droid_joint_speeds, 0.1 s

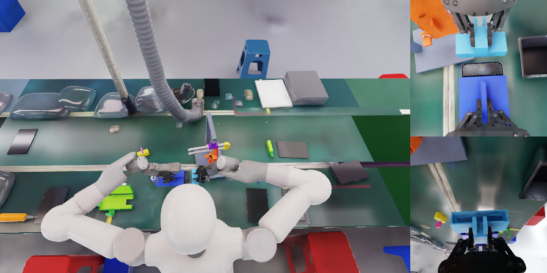R joints 110 48 -107 -120 -107 -43 -23, 348 -4 186, 14 53 -83, -99 3 -14, 20. L joints -90 66 89 -118 -42 35 -54, 353 111 175, 10 -56 -82, -99 3 -14, 8. Camera -97 -16 1244, 55 -3 -84, -4 -100 2

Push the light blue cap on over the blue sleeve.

[-0.03, -0.14, 0.02, 0.05, 0.10, -0.01, 0.12, 1.00, 0.00, 0.00, 0.00, 0.00, 0.00, 0.00, 0.00, 1.00]
